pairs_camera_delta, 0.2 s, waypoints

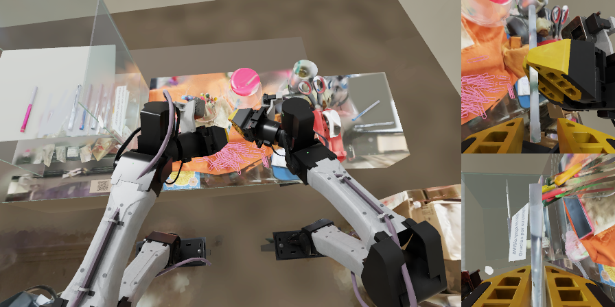R 8 -91 640, -83 -34 44, 26 45 85, 8. L -25 -43 602, 71 -24 66, 67 -8 -74, 25. Camera 798, -1 -38 -93

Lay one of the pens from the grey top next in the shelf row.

R: rotation rx=+0.4 ry=+0.0 rz=+0.2 grip=-8 | L: position x=+4 y=-4 z=+10 rotation rx=-0.7 ry=-1.3 rz=-1.5 grip=+1
